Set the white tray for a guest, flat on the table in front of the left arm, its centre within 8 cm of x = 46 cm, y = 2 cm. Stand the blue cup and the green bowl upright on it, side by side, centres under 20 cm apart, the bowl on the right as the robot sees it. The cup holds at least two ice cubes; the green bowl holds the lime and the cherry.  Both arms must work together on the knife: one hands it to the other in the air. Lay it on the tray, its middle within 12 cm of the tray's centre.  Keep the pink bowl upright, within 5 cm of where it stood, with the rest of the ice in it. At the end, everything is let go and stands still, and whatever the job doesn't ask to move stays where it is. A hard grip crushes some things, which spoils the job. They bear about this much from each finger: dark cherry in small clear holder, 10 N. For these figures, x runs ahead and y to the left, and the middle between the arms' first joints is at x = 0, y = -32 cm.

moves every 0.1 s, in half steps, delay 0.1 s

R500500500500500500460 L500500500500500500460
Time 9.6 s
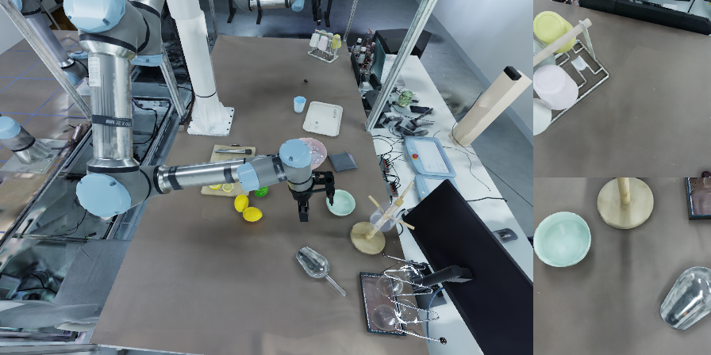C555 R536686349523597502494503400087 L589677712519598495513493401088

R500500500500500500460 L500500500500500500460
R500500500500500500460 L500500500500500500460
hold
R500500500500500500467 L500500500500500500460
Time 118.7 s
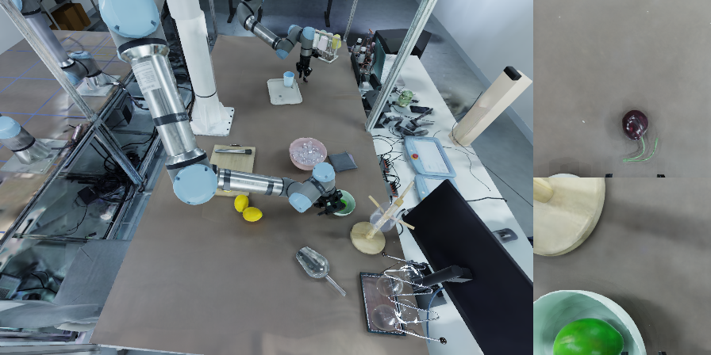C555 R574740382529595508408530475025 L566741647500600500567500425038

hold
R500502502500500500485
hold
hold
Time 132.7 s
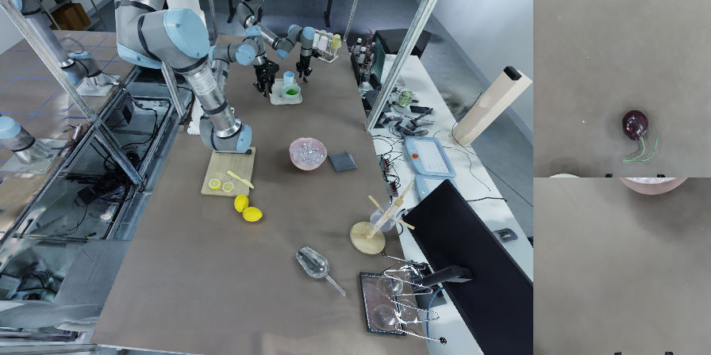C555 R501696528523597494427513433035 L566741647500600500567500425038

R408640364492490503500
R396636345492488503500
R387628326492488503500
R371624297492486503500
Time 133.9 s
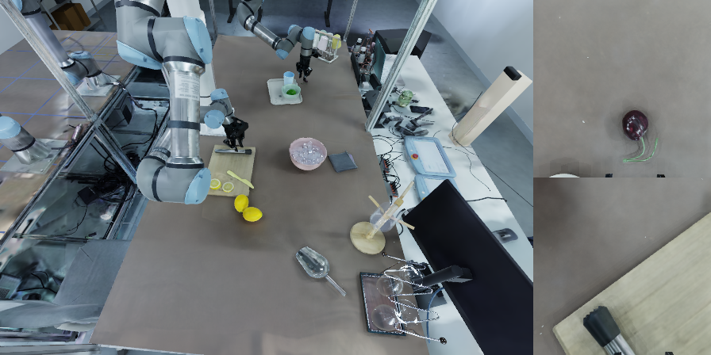C555 R462734462521597487438503421035 L566741647500600500567500425038

R435460344494486500500
R449458371496486500500
R463460400496490500500
R475468430498492500500
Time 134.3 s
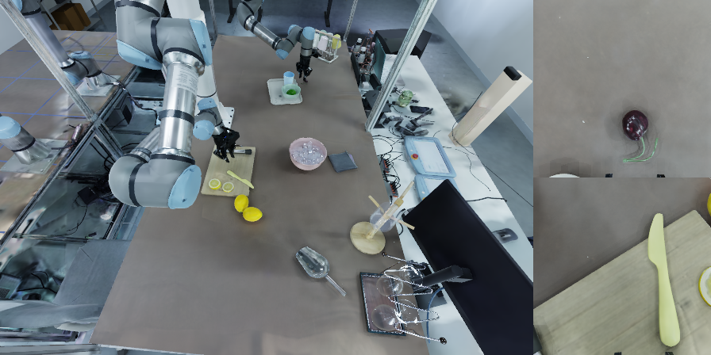C555 R454730442522597486443501418035 L566741647500600500567500425038

R485478457
R490486477
R493492488
R496496496
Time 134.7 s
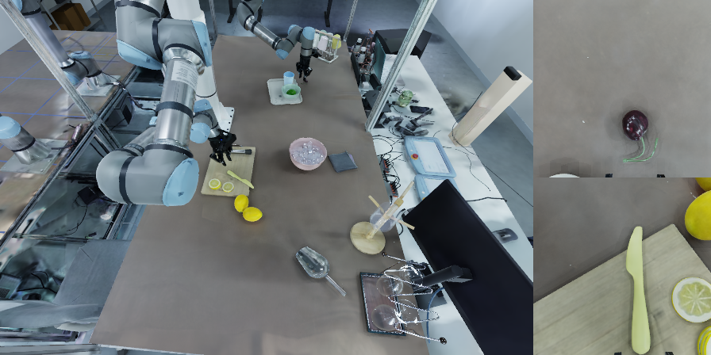C555 R451727435522597486445500416035 L566741647500600500567500425038

hold
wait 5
R508532495
R521592484
R528624478
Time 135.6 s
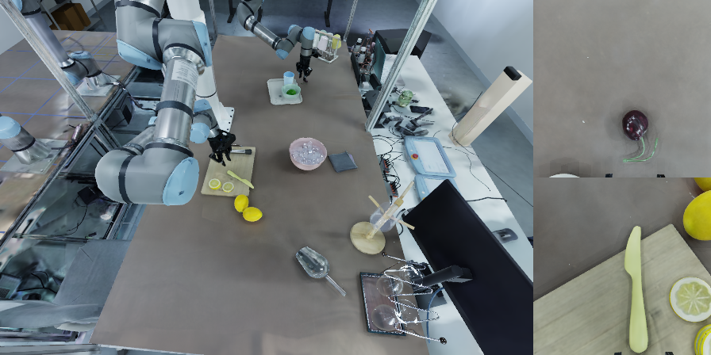C555 R451727435522597486446500416035 L566741647500600500567500425038

R527610482
R521580486
R514546493
R508524495
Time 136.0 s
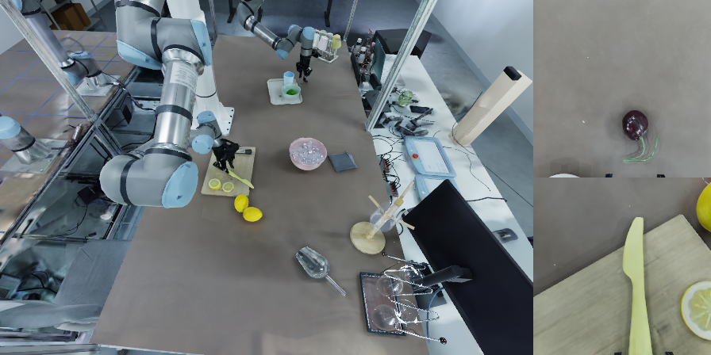C555 R454740433522597486446500416035 L566741647500600500567500425038

R504512498
R502506498
hold
hold
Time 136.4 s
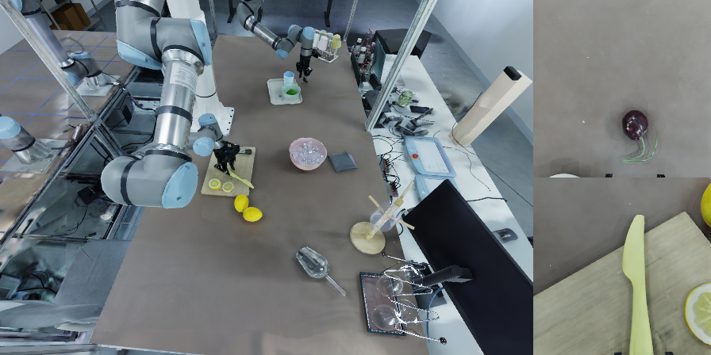C555 R455742432522597486446500416035 L566741647500600500567500425038

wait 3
R500500502
R500502502
R500504502
R500504502
R500506500
R500508498
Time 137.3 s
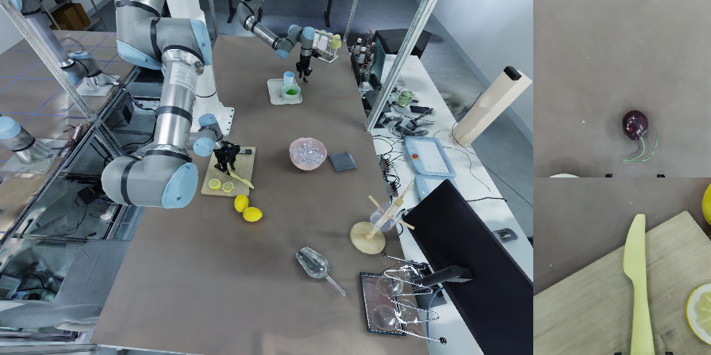C555 R455742433522597486445500416035 L566741647500600500567500425038

R500508498
R500508500
R500508500
R500508500
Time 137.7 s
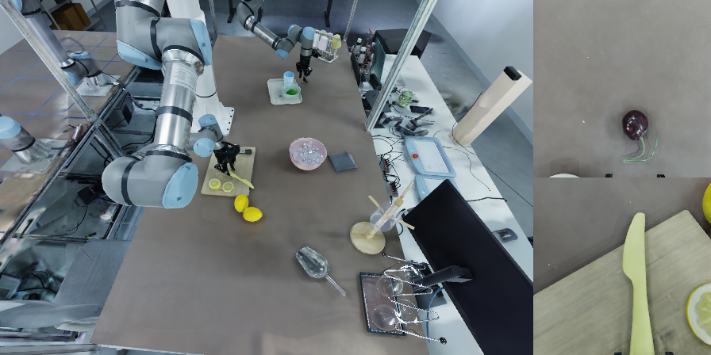C555 R455743432522597486445500416035 L566741647500600500567500425038

R500508500
R500506500
R500506500
R500506500
